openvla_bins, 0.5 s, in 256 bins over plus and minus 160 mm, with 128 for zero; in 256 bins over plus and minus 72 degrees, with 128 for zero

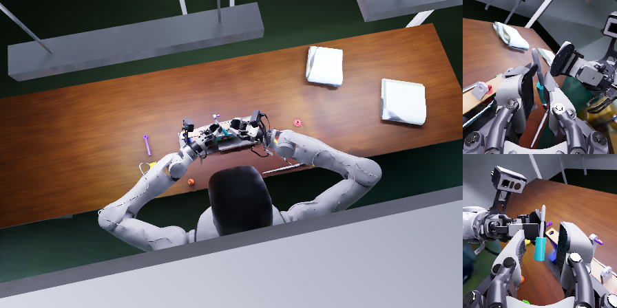R 0 -119 1124, -95 -31 7, 29 -77 57, 36. L -53 -111 1148, 75 -65 8, 44 41 -80, 6. Camera 1425, -1 -23 -97

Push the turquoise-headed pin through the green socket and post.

129 128 128 128 128 128 75 114 106 104 134 148 114 0
